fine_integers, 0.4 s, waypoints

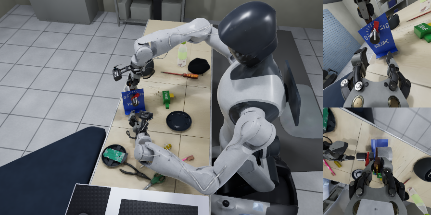R 586 -67 203, 29 13 -95, 41 -91 1, 15. L 536 51 118, 39 -92 1, -81 -34 -47, 52. Camera 291 835 1122, 9 -64 -76, -99 -15 1
58631,-6698,20289,-29724,-6395,-4865,1513,53608,5147,11759,12982,-14266,18318,5176

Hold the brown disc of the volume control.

58893,-6996,19169,-29722,-6408,-4890,0,53608,5147,11759,12977,-14262,18337,5148
